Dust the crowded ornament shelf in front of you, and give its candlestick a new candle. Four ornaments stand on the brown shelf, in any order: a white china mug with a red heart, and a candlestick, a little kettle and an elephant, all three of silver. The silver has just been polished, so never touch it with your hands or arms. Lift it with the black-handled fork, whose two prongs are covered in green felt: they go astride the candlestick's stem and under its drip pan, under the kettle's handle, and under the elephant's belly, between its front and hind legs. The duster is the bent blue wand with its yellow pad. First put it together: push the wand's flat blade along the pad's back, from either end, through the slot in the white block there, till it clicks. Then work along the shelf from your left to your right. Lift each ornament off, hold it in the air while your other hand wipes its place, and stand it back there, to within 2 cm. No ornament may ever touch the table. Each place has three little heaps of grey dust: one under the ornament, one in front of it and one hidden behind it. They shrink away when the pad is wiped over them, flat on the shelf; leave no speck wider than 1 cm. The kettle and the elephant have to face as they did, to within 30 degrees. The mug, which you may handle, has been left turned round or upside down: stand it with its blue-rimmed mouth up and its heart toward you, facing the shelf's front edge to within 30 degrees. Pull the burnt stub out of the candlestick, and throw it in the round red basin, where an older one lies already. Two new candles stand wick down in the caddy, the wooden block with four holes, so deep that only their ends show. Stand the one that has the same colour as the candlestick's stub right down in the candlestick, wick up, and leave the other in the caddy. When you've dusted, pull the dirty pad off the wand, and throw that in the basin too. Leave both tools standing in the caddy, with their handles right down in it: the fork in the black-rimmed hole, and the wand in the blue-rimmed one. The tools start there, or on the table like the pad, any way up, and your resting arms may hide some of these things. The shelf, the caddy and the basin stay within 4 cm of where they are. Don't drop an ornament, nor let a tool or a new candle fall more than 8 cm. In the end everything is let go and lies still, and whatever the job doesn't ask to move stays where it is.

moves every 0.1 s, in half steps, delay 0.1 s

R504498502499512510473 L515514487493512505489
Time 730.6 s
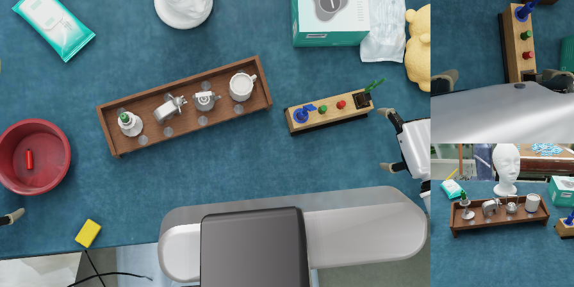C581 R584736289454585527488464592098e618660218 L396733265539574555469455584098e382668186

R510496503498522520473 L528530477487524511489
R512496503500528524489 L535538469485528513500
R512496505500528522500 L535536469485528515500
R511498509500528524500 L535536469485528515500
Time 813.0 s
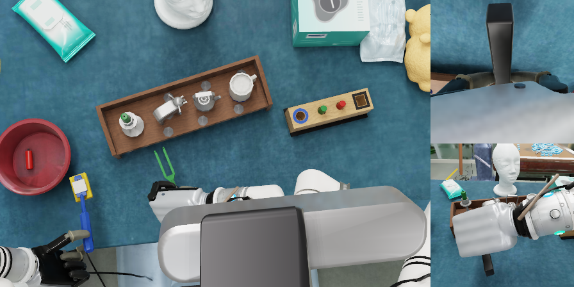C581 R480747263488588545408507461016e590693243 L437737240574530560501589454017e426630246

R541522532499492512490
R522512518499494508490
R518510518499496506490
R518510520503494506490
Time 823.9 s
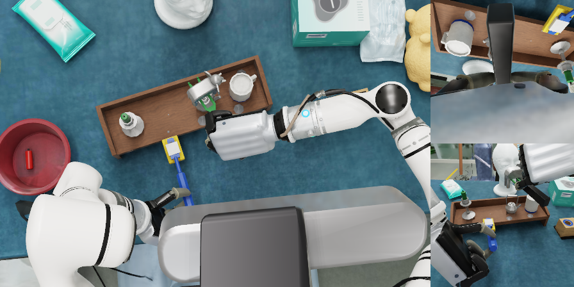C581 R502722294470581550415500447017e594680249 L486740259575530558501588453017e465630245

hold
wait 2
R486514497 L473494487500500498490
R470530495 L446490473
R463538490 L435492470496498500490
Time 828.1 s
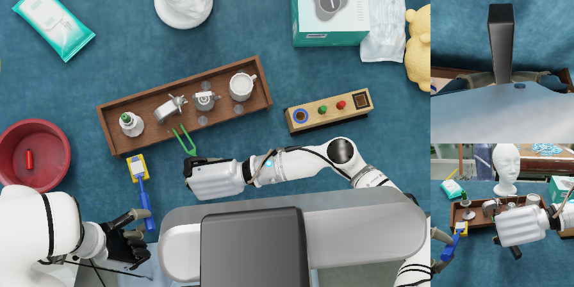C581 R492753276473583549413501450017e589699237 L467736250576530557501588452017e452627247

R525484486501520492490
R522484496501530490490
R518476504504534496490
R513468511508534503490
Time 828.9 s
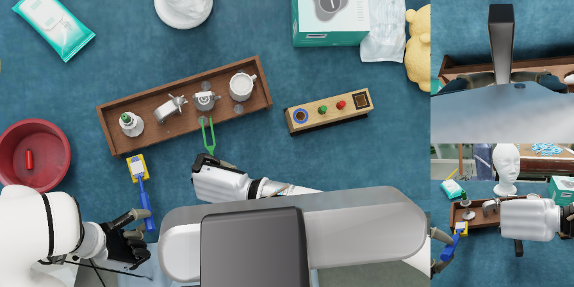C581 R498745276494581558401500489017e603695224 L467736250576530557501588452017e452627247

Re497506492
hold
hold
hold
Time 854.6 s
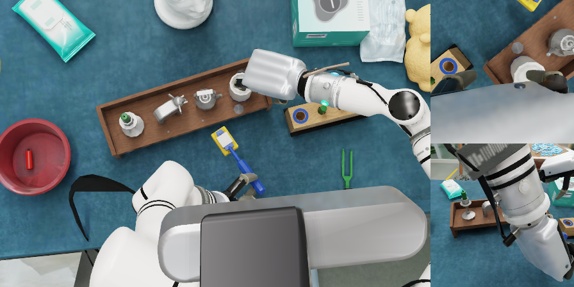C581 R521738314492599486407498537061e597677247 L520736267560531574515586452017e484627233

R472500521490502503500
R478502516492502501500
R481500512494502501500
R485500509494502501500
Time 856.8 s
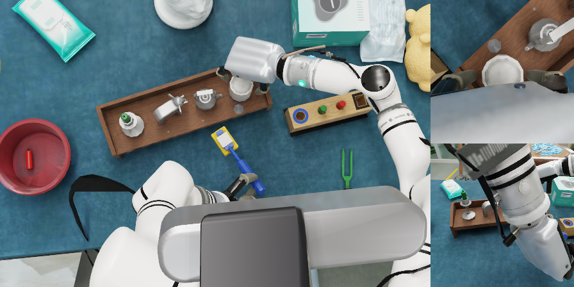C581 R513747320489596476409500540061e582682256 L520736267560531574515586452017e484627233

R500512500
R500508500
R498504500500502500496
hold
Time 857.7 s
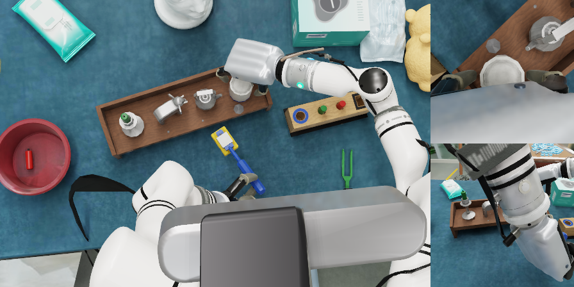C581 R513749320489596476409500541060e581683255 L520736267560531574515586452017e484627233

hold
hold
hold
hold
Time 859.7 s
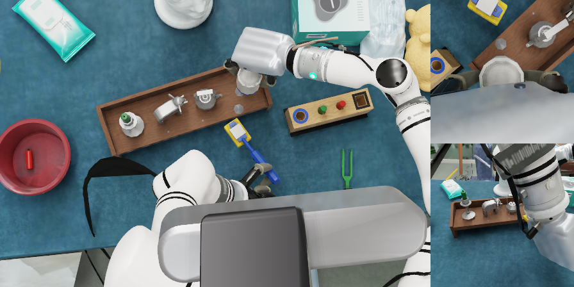C581 R517734320489596476409500541049e588674255 L528738273560531574516586451017e487632232

R528458505 L540504524
R522466504 L530504519
R518474504 L523504516
R508484503 L513510513
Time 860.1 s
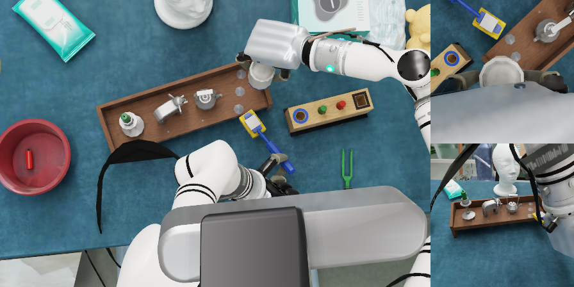C581 R522727321489596476409500541049e591670255 L536739278560531574516586451017e489637232

R500492500 L505514513
R498496500 L501514510
L501510510
L501510508
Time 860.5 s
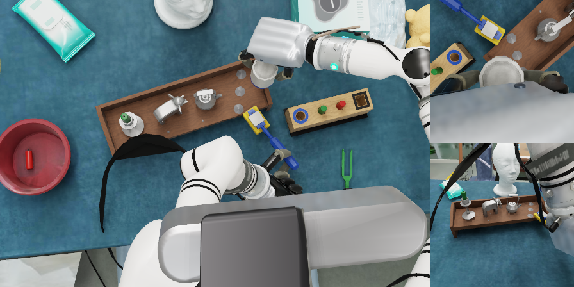C581 R523726321489596476409500541049e592669255 L538741280561530574516586452017e490641234

R498496500 L501512510
L501512508
L499508506
L498502502
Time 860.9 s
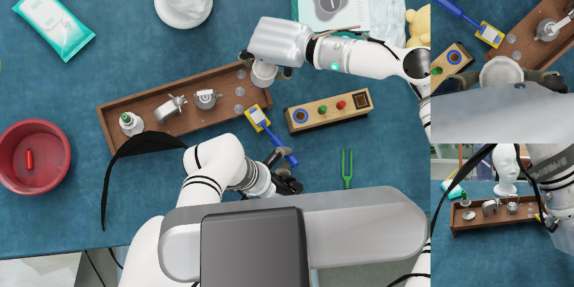C581 R523725321489596476409500541049e592669255 L538743281561530574516586452017e489643235

hold
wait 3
L496502502500500498490
L496502500
L498504500
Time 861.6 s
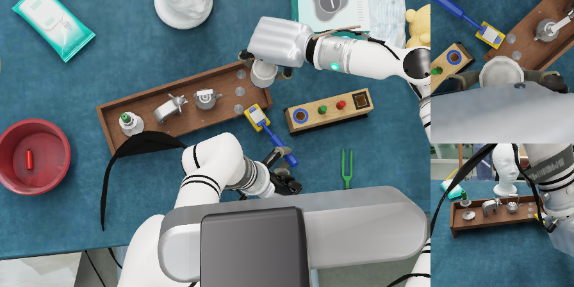C581 R523725321489596476409500541049e592669255 L537743281561530573516586452017e489643235

L502504500
L502506500
L500508498
L502506498
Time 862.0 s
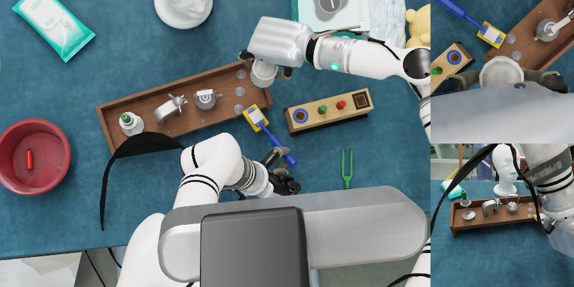C581 R523725321489596476409500541049e592669255 L537744281561530573516586452017e489644235

L500506500
L502506500
L502508500
L500500500
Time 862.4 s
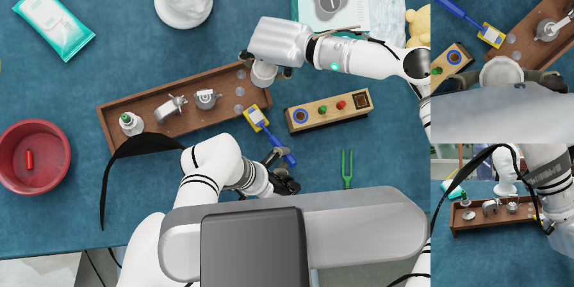C581 R523725321489596476409500541049e592669255 L538745282561530573516586452017e489644235

L500500500
hold
hold
hold
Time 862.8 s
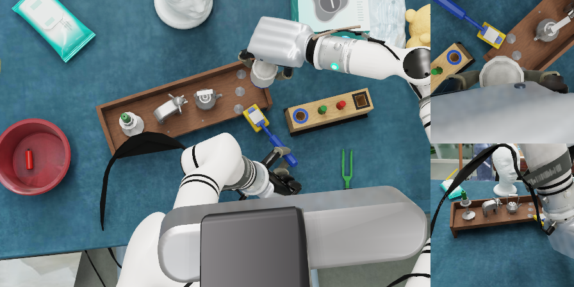C581 R523725321489596476409500541049e592669255 L538745282561530574516586452017e488645236

L492502517502502500490
L486504537
L481504548
L483502549
L483502549
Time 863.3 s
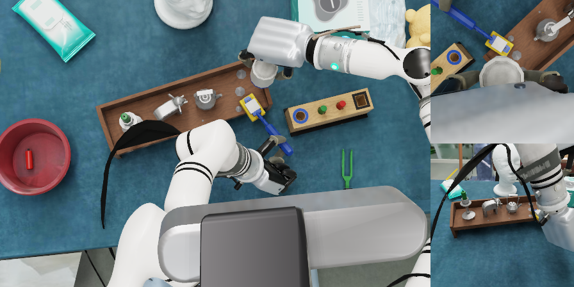C581 R523725321489596476409500541049e592669255 L535745289561529573516586452017e486649239

L483502547
L483502547
L485500547
L481500530
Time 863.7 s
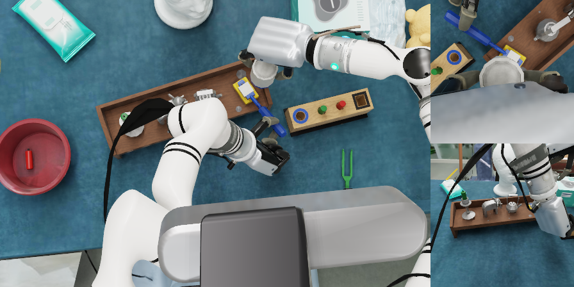C581 R523725321489596476409500541049e592669255 L532745299561530574516586452017e480655244

L477502512
L479502492
L482500482
L499500466
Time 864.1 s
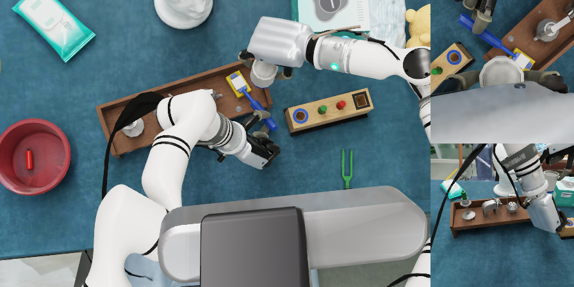C581 R523725321489596476409500541049e592669255 L527746300562529573515587453017e478655245

L512500455
L519498450
L517498449
L517500451
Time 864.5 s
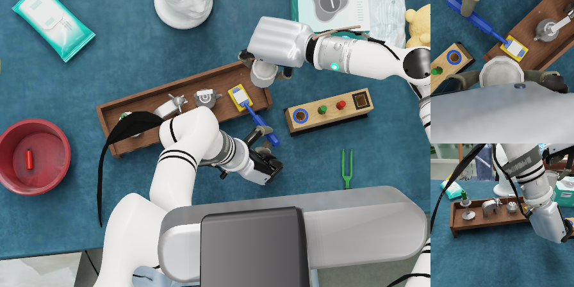C581 R523725321489596476409500541049e592669255 L530746290562529573515587452017e483648241

L517500451
L517498451
L516498455
L513498469
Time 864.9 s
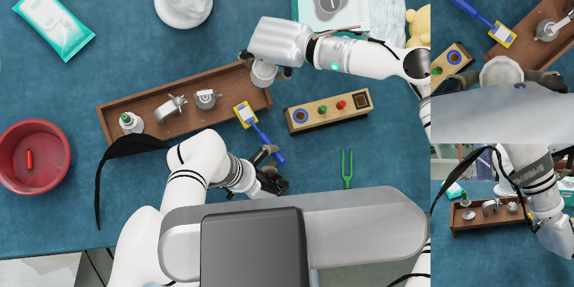C581 R523725321489596476409500541049e592669255 L533746281562529573515586452017e487642237

L511474473
L511452467
L512462479
L505488492
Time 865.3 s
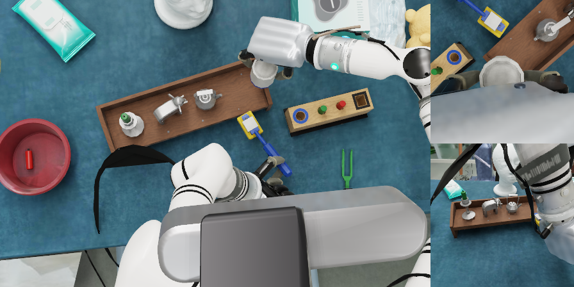C581 R523725321489596476409500541049e592669255 L534740276561529573516586452017e489637233

hold
hold
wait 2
R484526498
R470550497
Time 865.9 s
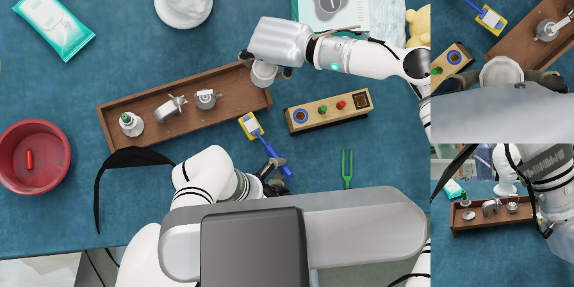C581 R522726322489597477409499541049e591670255 L534740276561529573516586452017e489636233

R464560495498498502490
R472546497
R480536496
R484530496
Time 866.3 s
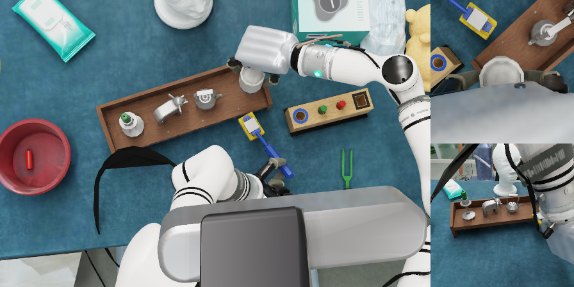C581 R517736321488596476409499540049e587675256 L534740275561529573516586452017e489636233

R486528497
R488524497500500502490
R490520497
R492516497
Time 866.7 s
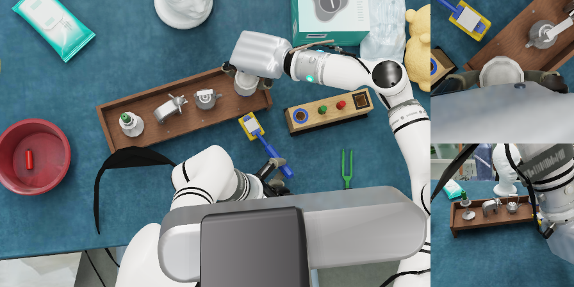C581 R515740320488596476409498540049e585678256 L534740275561529573516586452017e489636232

R492514499
R492514499
R490514499
R494512499
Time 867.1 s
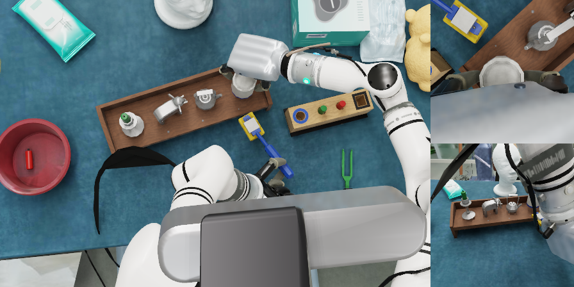C581 R514743320487596476409498540049e584680256 L534740275561529573516586452017e489636232

R496506500
hold
hold
hold
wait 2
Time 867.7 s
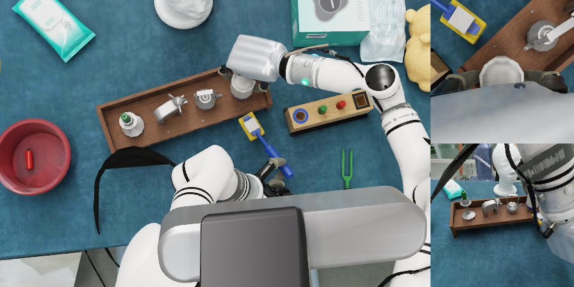C581 R513744320487596476409498540049e583681256 L534740275561529573516586452017e489636232

R498506500
R500512500
R500512500
R498512498
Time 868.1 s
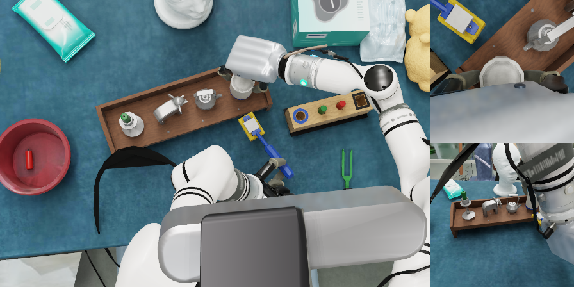C581 R513746320487596476409498541049e582682256 L535740275561529573516586452017e489636232

R498512498
R500512498
R500508500
R498506500
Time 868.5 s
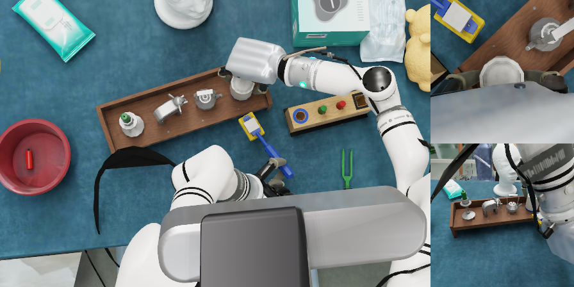C581 R513748320487596476409498541049e581683255 L535740275561529573516586452017e489636232

R498506500
R498506498
R498506498
R500508500
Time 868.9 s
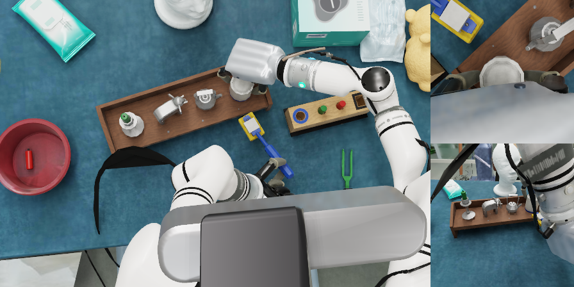C581 R513749320487596476409498541049e580683256 L535740275561529573516586452017e489636232

R500510498
R500500500
hold
hold
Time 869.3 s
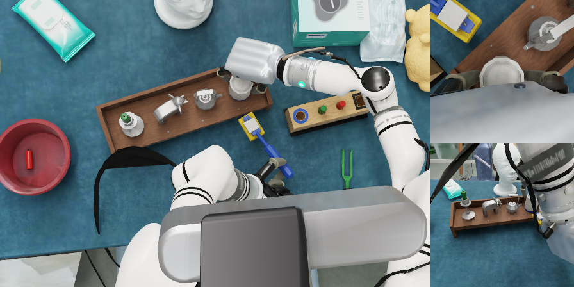C581 R513749320487596476409498541049e580683256 L535740275561529573516586452017e489636232

hold
hold
R500502500500500500526
R500502500500500502526
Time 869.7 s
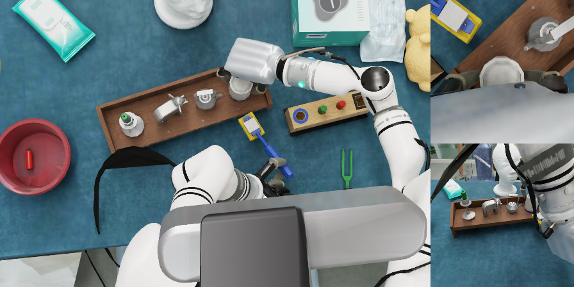C581 R513749320487596476409498541049e580683256 L535740275561529573516586452017e489636232

R500500500500500502520
R498498500500500502506
hold
hold
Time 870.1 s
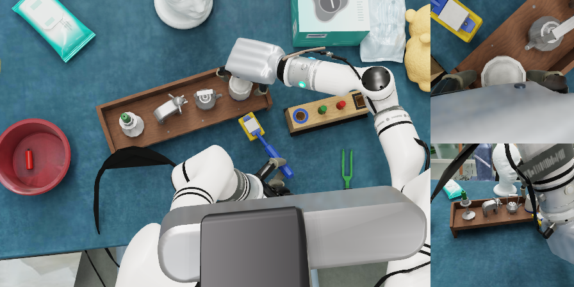C581 R513749320486596476409497541061e580683256 L535740275561529573516586452017e489636232

hold
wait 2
R500470500
R500440498
R506438503
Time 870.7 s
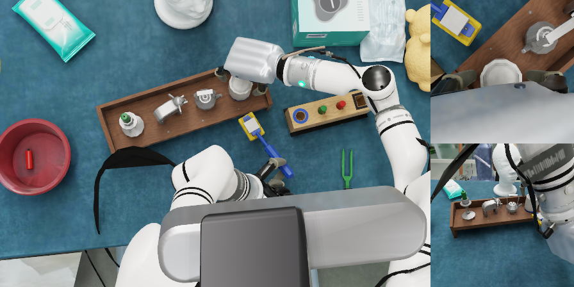C581 R512742320485596475409496541061e582681256 L535740275561529573516586452017e489636232

R505448486508484497500
R501448470512470499500
R496444461514464501493
R496448461514466501493
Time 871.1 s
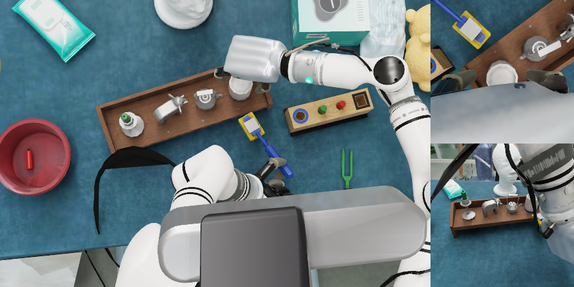C581 R512732315489597480403494524061e585676257 L535740275561529573516586452017e489636232

R498454462514466501500
R496454459512464501500
R496454461512464501500 L489500493508514499490
R495456463514464501500 L475502486516528500490
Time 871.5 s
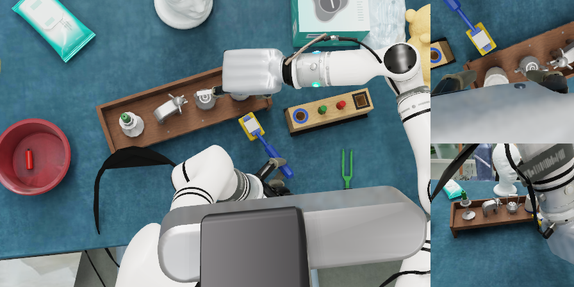C581 R511723307493599488400492498061e585671258 L535739275566526570514588454017e488636233

R496460461512466501500 L464506482516528502490
R498462460512466501500 L465504483516528502490
R498464462514464501500 L467504483518528502490
R496466461514464501500 L467504483518528502490
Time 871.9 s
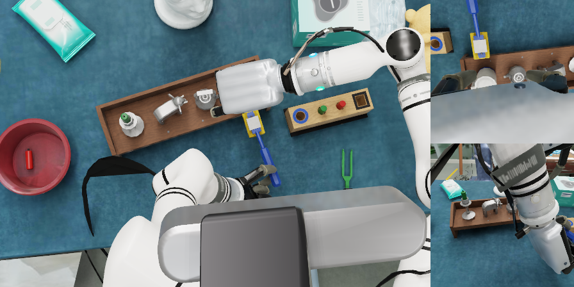C581 R510715299494600496404493472061e581667261 L528740271581518556503594465017e485634236

R496472461512464501500 L467504483516528502490
R498478462512466501500 L467504485518528500490
R498482462512466501500 L467504485518528500490
R498484462514464501500 L465504485516528502490
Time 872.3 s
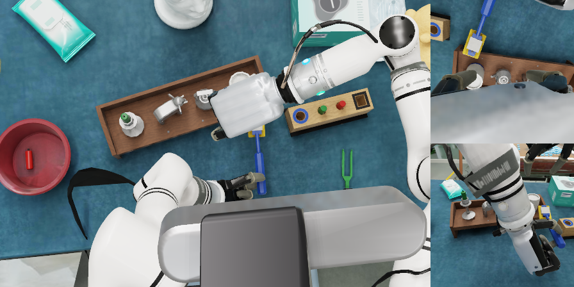C581 R509711292492600502413494451061e577664263 L523740267591512540497597477017e481633238

R496488461514464501490 L467504485516528502490
R498490462512466499490 L465504485518528502490
R498496460512466499494 L465504485518528502490
R498500462514464499500 L467504485518528502490
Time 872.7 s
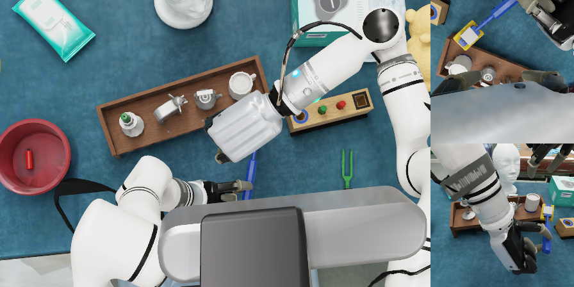C581 R507708283488599511431500428049e573661265 L516741263598509516492600494017e476632241

R498504460514464499500 L467504485518528502490
R496506457512464499500 L467504485518528500490
R498510458512464499500 L467502485518528500490
R496512459512464499500 L467502487516528502490
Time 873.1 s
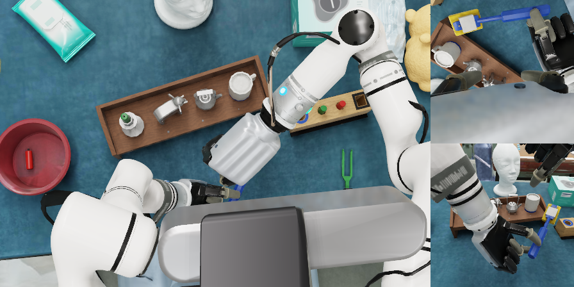C581 R506709275484597517452508413048e569660266 L509741259599508494492599511017e471632244

R496518459514464499500 L469502485516528502490
R496522459514464501500 L467504485518530502490
R498526460514464501500 L467504485518528500490
R498528460512464499500 L467502487518528500490
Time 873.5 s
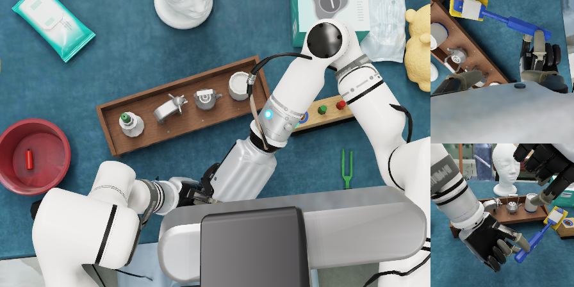C581 R505713267477595522475516405048e566661266 L503742255595511471497597526017e466632246

R496532459512464499500 L467502487518528502490
R496534459514464499500 L469502485518528502490
R498536460514464499500 L469504485518528502490
R496536461514464499500 L469504485518528500490
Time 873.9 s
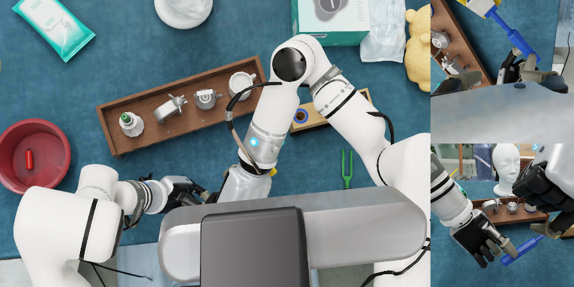C581 R504719258471592524500526403048e563662266 L497743252586518452503592539017e462631247

R495536463512468499500 L471502487516526500490
R497530470510472501500 L475500490512520501490
R498524476510478501500 L481500490510516501490
R499514486506488499500 L490500495506508499490
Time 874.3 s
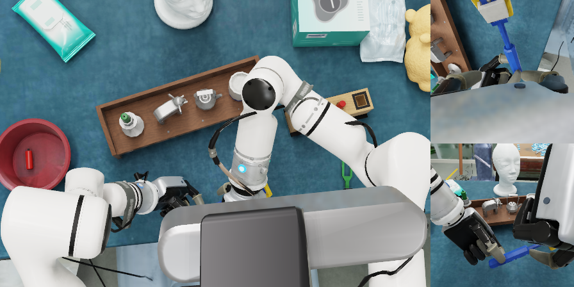C581 R503724253465590525518532407048e560664266 L492743249577523440510588547017e459631248

R499512490504490500500 L492500495504506498490
R501514490504490500500e496490502 L490500495504510500490
R501514488504490498500e496488502 L490500495504508500490
R501510490504490498500 L490500497506508501490
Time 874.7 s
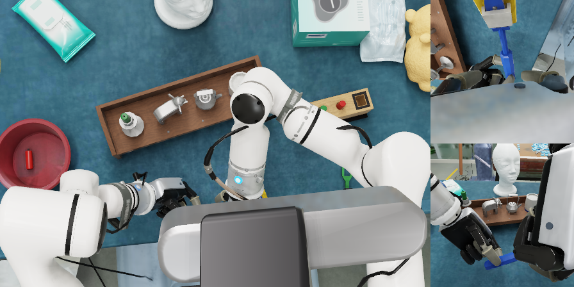C581 R503727250463590525526535410048e559664267 L490743248572526435514585550017e458631248

R499510490504490500500 L492500497504506500490
R499512490504492500500 L492500497504506500490
R499512490504490500500 L490500495504508498490
R501508494504494500500 L494500497
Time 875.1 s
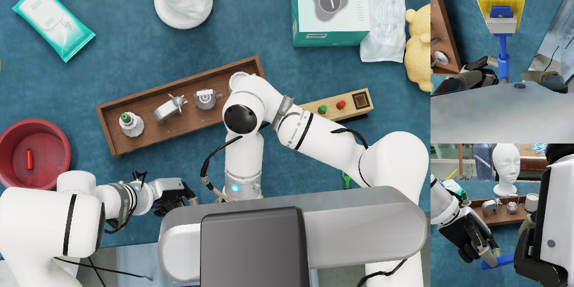C581 R502729248461589524531538413048e558663267 L489743247568528432517584552017e457630248

hold
hold
R504500504
R504500504
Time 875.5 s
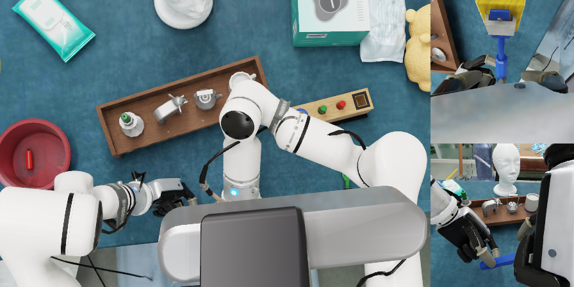C581 R502729247460588525532538413048e557663267 L489743247568528432517584552017e457631248

R502502502
hold
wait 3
R493514505498500498500
R489524509
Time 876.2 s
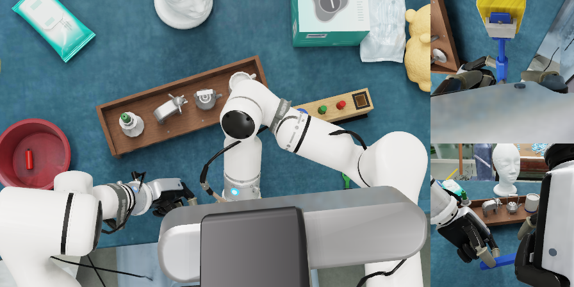C581 R502730248461589525532538413048e556664266 L489743247568528432517584552017e457631248

R489526507498498496500
R491520505
R492516503
R496512502
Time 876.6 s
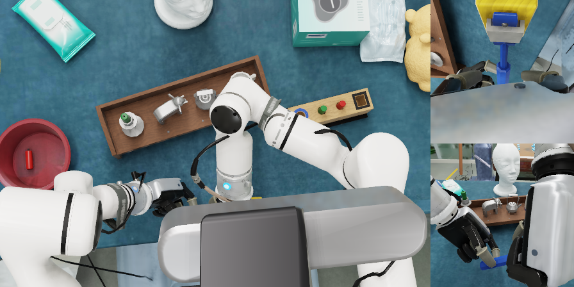C581 R500735250462589524533537413048e552666266 L489743247568528432517584552017e457631248

R496510502
R494512501
R494512501
R494512501
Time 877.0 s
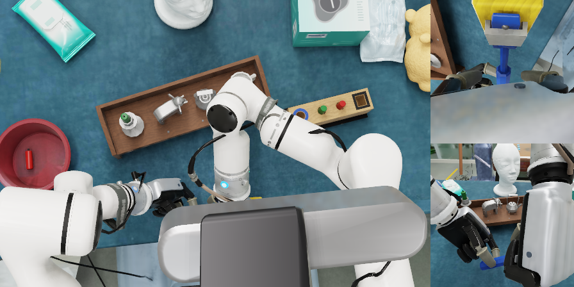C581 R499737250462590524533537413048e551667266 L489743247568528432517584552017e457631248

R494508501
R496504500498498500487
R498502498498498500487
hold
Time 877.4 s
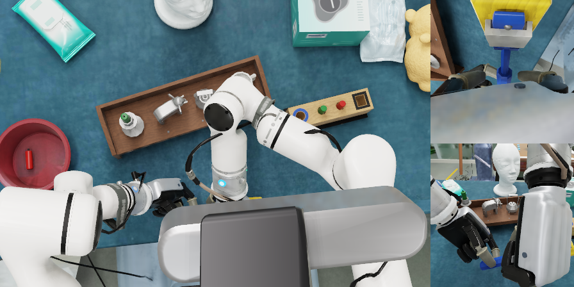C581 R499738251462590523533536413033e549667266 L489743247568528432517584552017e457631248

hold
hold
hold
R500500498500500500470
R500500500500500500470
